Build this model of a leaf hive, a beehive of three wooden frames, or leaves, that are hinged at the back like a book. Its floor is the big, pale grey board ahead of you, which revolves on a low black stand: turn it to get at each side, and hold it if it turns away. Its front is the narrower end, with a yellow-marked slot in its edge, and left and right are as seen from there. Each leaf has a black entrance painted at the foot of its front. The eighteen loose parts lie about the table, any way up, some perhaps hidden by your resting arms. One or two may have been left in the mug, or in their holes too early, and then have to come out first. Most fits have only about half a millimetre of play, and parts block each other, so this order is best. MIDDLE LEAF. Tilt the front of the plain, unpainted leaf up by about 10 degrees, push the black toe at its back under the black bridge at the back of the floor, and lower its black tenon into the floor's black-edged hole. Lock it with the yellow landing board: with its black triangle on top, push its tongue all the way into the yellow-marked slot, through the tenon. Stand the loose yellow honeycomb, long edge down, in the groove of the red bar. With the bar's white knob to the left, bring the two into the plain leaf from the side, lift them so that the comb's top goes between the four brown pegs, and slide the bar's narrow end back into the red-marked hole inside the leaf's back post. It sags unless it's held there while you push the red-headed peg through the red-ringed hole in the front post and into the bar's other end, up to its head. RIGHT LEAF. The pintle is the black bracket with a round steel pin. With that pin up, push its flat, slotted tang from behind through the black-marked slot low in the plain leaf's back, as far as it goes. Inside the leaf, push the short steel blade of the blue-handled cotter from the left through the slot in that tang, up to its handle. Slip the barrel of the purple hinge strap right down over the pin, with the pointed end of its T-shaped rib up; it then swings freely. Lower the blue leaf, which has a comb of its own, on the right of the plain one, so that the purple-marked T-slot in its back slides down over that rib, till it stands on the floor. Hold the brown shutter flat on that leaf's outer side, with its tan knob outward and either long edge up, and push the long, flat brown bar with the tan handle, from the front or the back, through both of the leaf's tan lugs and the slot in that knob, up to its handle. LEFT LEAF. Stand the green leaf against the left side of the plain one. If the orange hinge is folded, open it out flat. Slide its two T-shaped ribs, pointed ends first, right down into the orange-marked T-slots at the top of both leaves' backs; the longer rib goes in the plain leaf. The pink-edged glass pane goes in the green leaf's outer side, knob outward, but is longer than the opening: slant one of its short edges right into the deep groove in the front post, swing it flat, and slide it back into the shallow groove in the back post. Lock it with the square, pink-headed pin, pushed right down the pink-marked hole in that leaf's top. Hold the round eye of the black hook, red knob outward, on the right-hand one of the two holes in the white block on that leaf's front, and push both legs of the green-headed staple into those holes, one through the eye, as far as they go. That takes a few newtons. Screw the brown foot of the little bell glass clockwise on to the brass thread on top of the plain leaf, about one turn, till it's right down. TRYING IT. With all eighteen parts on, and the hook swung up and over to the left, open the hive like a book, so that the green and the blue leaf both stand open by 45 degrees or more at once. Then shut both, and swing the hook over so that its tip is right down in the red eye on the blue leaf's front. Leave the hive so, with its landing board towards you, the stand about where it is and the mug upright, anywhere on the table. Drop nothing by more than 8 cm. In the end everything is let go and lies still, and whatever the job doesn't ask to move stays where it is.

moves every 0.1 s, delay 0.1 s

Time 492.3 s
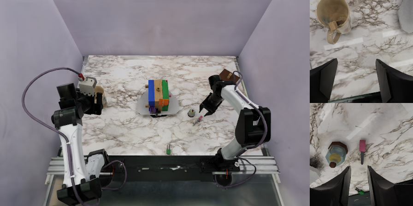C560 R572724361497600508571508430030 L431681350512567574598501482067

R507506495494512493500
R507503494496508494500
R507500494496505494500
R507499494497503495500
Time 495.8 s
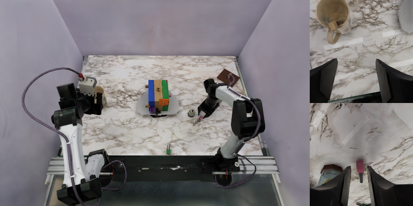C560 R574736362504600503571499429030 L431681350512567574598501482067

R498509495
R498507495
R498507494
R498507494
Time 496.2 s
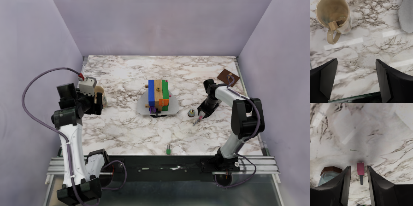C560 R574737363504600504571500429030 L431681350512567574598501482067

R499506494
R499503497
hold
hold
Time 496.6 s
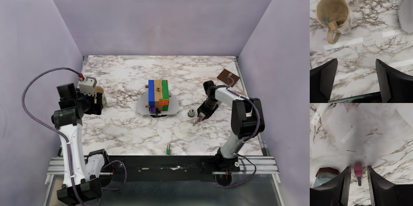C560 R573738361503600502572500430030 L431681350512567574598501482067

hold
hold
hold
R501500500500500500470
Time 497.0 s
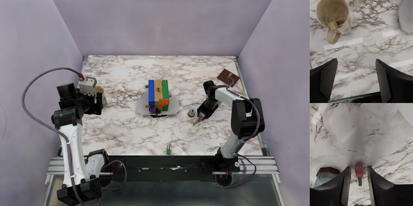C560 R573739361502600503572500431030 L431681350512567574598501482067

R500500500500500500470
R500500500500500500482
R500500500500500500489
R500500500500500500489
